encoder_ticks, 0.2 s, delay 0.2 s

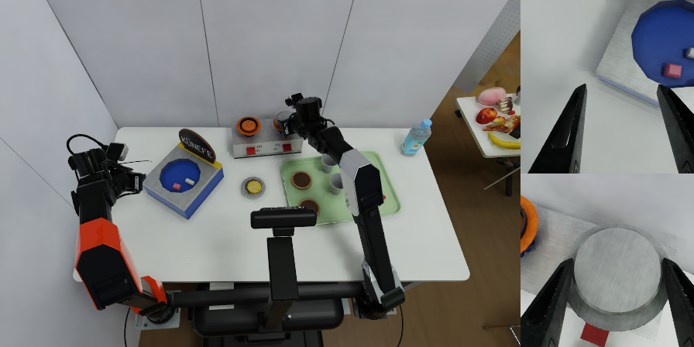R joints 25 135 -121 16 0 -1, 557 -80 152, 78 36 -52, 42 -91 0, 65. L joints 23 80 -68 33 -24 21, 303 386 193, 70 -9 -71, -13 -99 1, 53. Camera -169 40 955, 53 -2 -85, -1 -100 1
2330,3579,673,2225,2051,2041,65,2311,2958,1277,2429,1780,2291,53

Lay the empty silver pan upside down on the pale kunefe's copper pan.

2330,3613,629,2236,2051,2044,43,2311,2958,1277,2429,1780,2291,54
